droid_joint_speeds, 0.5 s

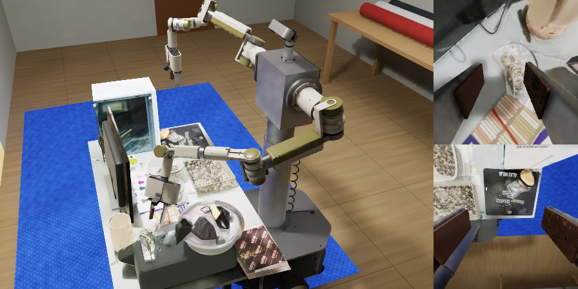R joints 26 38 -104 -70 -107 -125, 426 -381 409, -1 -3 -100, 0 -100 3, 84. L joints 14 90 -40 129 -79 88, 686 223 80, 34 35 -87, 72 -70 0, 46. Camera 866 1474 1308, -28 -78 -56, -94 34 0

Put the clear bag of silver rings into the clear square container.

[0.00, 0.00, 0.00, 0.00, 0.00, 0.00, 0.00, 0.12, 0.09, 0.31, 0.05, 0.21, 0.11, 0.45]
